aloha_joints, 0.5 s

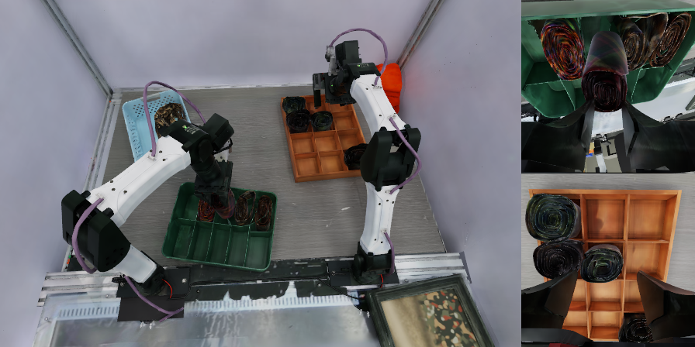R joints 5 128 123 -51 0 0, 541 -264 135, 55 5 -83, 8 -100 0, 85. L joints -38 93 84 -77 10 -29, 186 104 157, -6 -19 -98, -15 -97 20, 35. Camera -104 8 873, 46 -3 -89, -5 -100 1
[-0.659, 1.615, 1.459, -1.340, 0.180, -0.501, 0.40, 0.088, 2.239, 2.153, -0.884, 0.005, 0.000, 0.97]

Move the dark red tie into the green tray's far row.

[-0.628, 1.600, 1.370, -1.270, 0.175, -0.455, 0.25, 0.088, 2.239, 2.153, -0.884, 0.005, 0.000, 0.98]
